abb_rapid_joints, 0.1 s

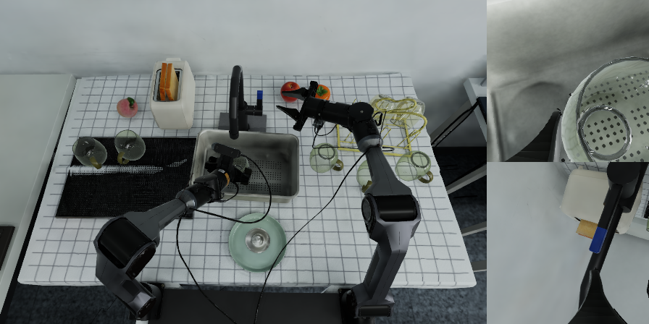R joints 2 121 -104 78 55 65, 531 -90 247, 46 84 -29, -87 35 -36, 38. L joints -36 104 -60 56 13 -68, 397 60 80, 63 -24 -74, -34 -94 1, 89. Camera 9 -1 937, 42 3 -91, 3 -100 -2
T_ROB_R: MoveAbsJ [1.9,120.5,-104.3,77.8,55.4,65.3], vmax, fine, tool0;
T_ROB_R: g_MoveTo 38.1;
T_ROB_L: MoveAbsJ [-35.8,103.8,-59.6,56.1,12.6,-68.4], vmax, fine, tool0;
T_ROB_L: g_MoveTo 89.3;

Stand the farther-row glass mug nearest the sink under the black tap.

T_ROB_R: MoveAbsJ [2.2,121.7,-105.4,80.1,54.7,67.2], vmax, fine, tool0;
T_ROB_R: g_MoveTo 37.9;
T_ROB_L: MoveAbsJ [-36.4,104.9,-61.5,57.2,13.9,-70.2], vmax, fine, tool0;
T_ROB_L: g_MoveTo 48.3;
